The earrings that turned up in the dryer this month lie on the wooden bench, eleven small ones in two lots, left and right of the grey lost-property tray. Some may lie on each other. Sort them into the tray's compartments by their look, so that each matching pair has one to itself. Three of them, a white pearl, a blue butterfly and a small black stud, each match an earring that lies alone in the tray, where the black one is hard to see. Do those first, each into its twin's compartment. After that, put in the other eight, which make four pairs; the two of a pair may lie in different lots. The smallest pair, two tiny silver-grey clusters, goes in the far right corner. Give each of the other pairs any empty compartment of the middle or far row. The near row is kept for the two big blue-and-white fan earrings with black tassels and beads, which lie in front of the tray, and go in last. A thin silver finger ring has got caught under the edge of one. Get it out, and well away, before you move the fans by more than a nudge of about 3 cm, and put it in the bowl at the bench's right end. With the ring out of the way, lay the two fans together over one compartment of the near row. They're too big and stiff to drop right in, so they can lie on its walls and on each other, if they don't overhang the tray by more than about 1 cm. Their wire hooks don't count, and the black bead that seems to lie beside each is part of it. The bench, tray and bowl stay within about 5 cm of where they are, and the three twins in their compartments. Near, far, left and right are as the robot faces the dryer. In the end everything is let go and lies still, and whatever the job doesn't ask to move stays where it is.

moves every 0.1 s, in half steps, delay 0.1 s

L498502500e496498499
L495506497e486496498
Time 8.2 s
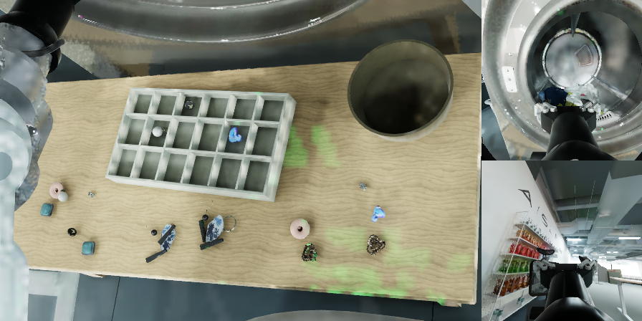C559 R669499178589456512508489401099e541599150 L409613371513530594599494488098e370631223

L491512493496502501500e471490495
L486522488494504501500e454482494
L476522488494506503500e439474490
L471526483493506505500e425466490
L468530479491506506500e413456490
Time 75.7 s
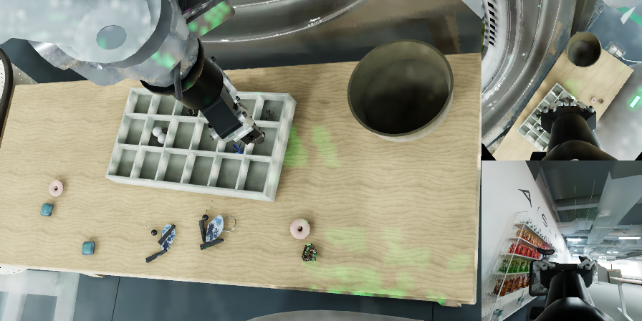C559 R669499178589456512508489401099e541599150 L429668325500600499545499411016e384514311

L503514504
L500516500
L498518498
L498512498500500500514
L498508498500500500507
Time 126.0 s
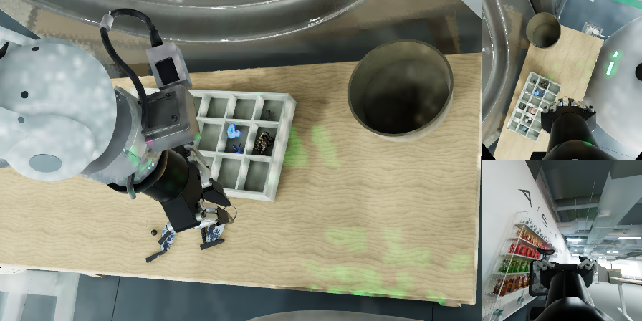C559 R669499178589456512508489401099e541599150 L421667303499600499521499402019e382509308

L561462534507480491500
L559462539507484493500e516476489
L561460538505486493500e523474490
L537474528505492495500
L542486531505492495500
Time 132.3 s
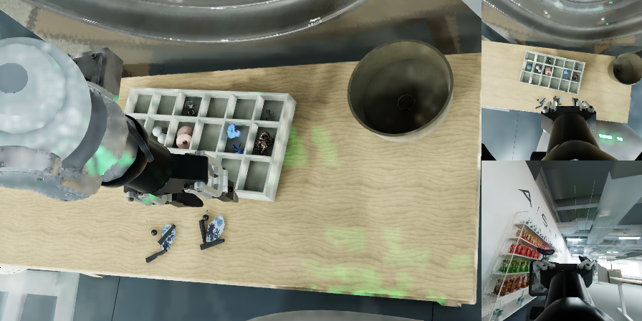C559 R669499178589456512508489401099e541599150 L418665306502600503600498499043e341539298

L477516482496488501500
L479514483496490501500
L486510488496494501500
L486508490496494501500e481522481
L485508492498494500500e478524479
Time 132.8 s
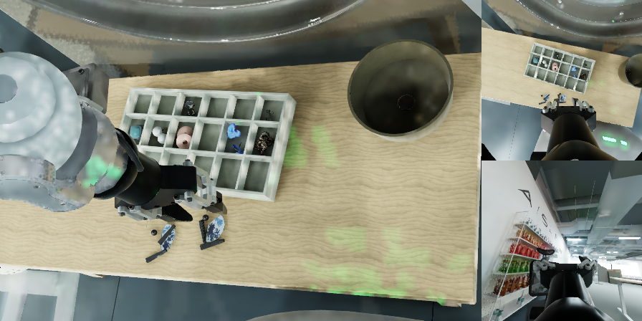C559 R669499178589456512508489401099e541599150 L413667303501600500600499507043e335545294

L484512489498492500500
L486510488
L495504493
L497502496
hold
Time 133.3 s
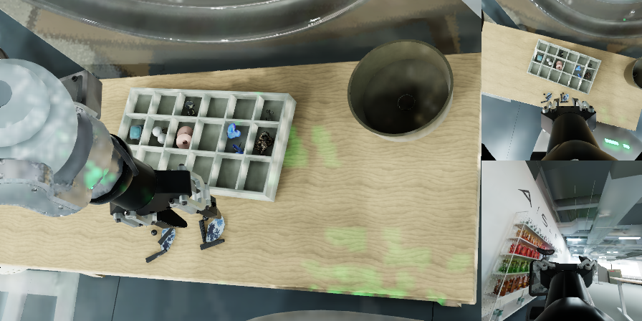C559 R669499178589456512508489401099e541599150 L410669302500600499599500511043e333548291

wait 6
L500516498
L499534496
L497536496
L497528496
L500520500
L500514500
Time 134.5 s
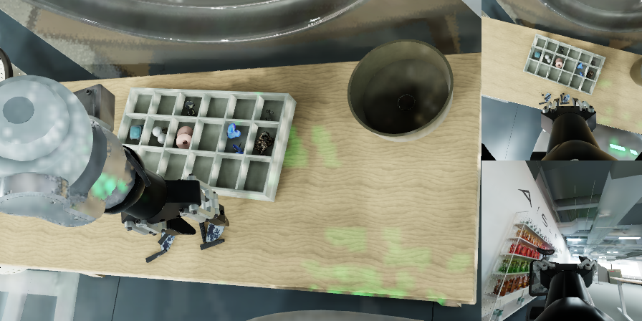C559 R669499178589456512508489401099e541599150 L410675301501600499599499511043e334550292

L500510502
L498506502
L498504502500500500482
L498502502500500500482
L496502503500500500486
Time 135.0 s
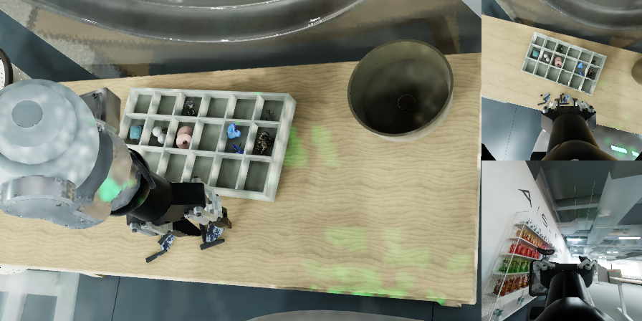C559 R669499178589456512508489401099e541599150 L411676301501600499599499511039e335551293

L496502503500498502494
L496494503500498502494
L496486503500500502494
L500456502500500500504
L503428506
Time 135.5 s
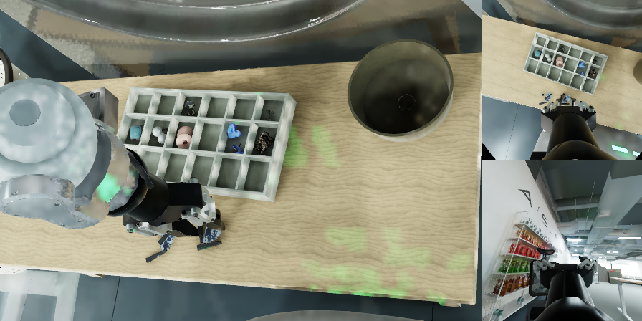C559 R669499178589456512508489401099e541599150 L410675300500600498599501511032e334550293

L506444513
L505474515
L503492506
L503496504
L503496504
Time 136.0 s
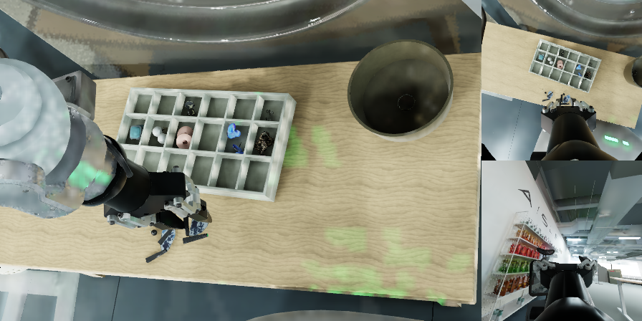C559 R669499178589456512508489401099e541599150 L410667301500600499599500511032e332547290

L503496504
L502498502
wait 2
L500488524500504500500
L496476549500506500500
L494484570502506500500
L495498566
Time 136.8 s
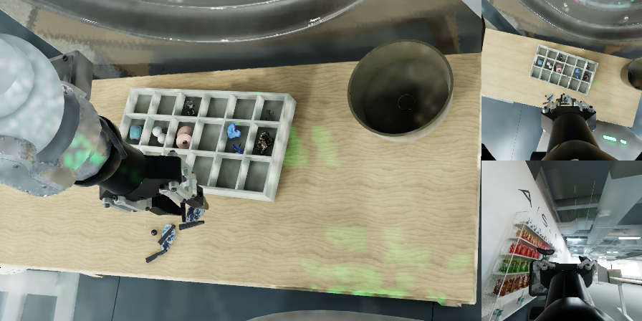C559 R669499178589456512508489401099e541599150 L410665306501600498600500508031e332546290

L495506554502504500500e503514504
L497506533e500518500
L495514517
L492516514498504502500
L497512519
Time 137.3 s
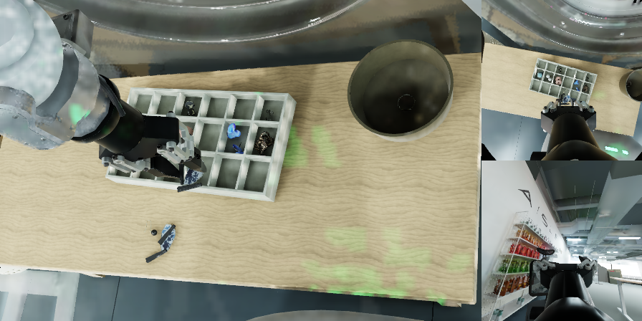C559 R669499178589456512508489401099e541599150 L409665316501600499600499504031e333547291

L499510516
L499512508
L499516504
L500518498
L497518496e500514500
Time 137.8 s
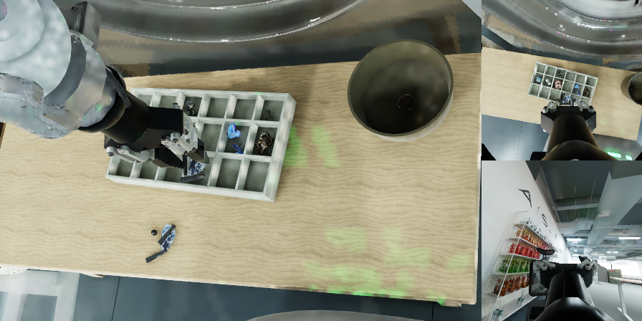C559 R669499178589456512508489401099e541599150 L409667319501600499600499503031e334547292

L497516496
L497512496498502500514
L497508496498502500506
L498504498
hold
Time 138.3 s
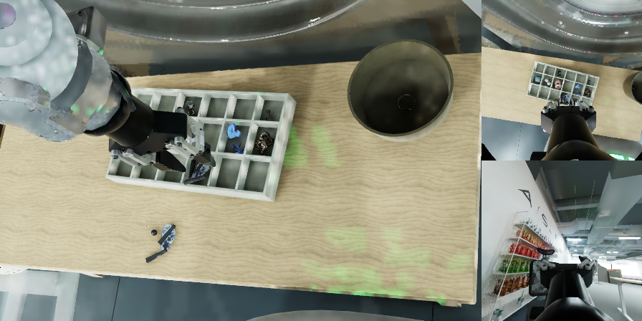C559 R669499178589456512508489401099e541599150 L409669319501600499600499502038e334549293

hold
hold
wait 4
L500482500
L500464500
L487458482502510500493
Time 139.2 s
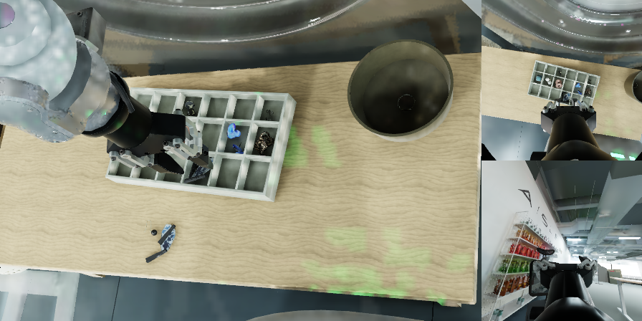C559 R669499178589456512508489401099e541599150 L408668318500600498600500502038e333549292

L471460462504518497493
L474476468502512498495
L472496466500508500500
L467508459500514500500
L465512449500514500500
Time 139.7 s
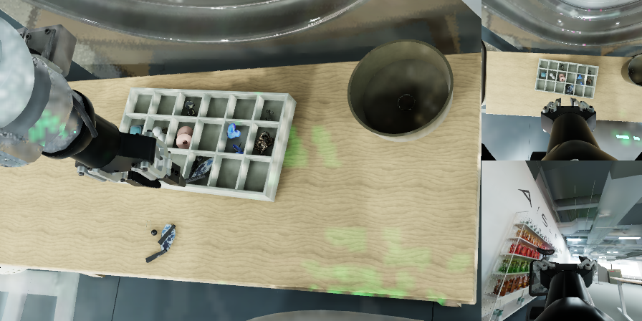C559 R669499178589456512508489401099e541599150 L404663312500600499600500492032e327546285

L478508467
L485510470498504498500
L483514474498508498500
L481516473498506500500
L486512476500504500500
